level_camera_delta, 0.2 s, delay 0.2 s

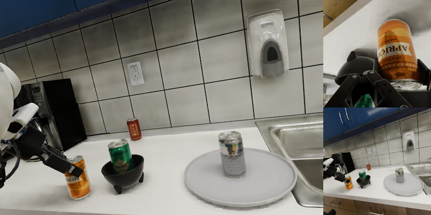R -281 214 501, 49 80 35, -59 0 81, 58. Camera 293, -3 17 98, 98 19 0

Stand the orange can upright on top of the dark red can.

R508404531501487499459
